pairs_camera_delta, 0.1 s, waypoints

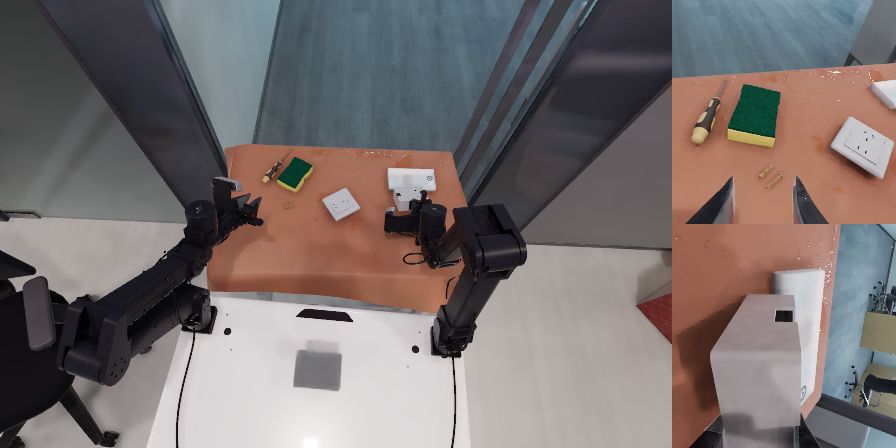R 230 -53 1064, -6 -53 85, -1 -85 -53, 34. L -214 -64 941, 45 -56 70, 89 25 -37, 27. Camera 979, 1 -46 -89

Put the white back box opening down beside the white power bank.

R: position x=+3 y=+2 z=+0 rotation rx=+0.2 ry=+0.7 rz=+0.3 grip=-34 | L: position x=+0 y=+0 z=+0 rotation rx=+0.1 ry=-0.2 rz=+0.2 grip=+1
